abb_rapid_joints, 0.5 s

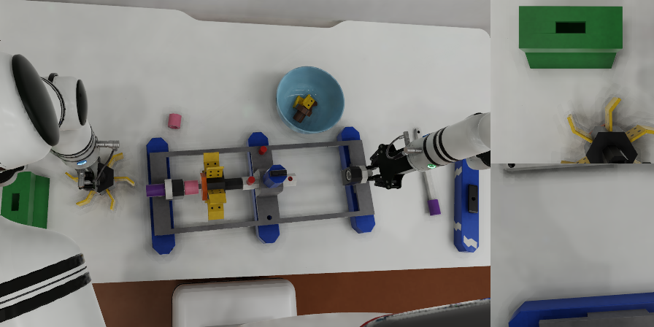R joints 65 75 -2 71 117 -35 -63, 322 -214 84, -1 18 -98, -100 -6 0, 15. L joints -82 -72 40 -74 16 -24 -86, 326 330 113, 0 2 -100, 100 0 0, 36. Camera 153 197 892, 23 -17 -96, -5 -98 17
T_ROB_R: MoveAbsJ [65.0,74.7,-2.1,71.3,117.2,-34.6,-63.3], vmax, fine, tool0;
T_ROB_R: g_MoveTo 15.3;
T_ROB_L: MoveAbsJ [-81.6,-72.2,40.0,-73.5,15.6,-23.6,-86.4], vmax, fine, tool0;
T_ROB_L: g_MoveTo 35.6;

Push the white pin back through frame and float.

T_ROB_R: MoveAbsJ [64.3,75.9,-2.1,69.9,117.1,-34.4,-63.9], vmax, fine, tool0;
T_ROB_R: g_MoveTo 8.8;
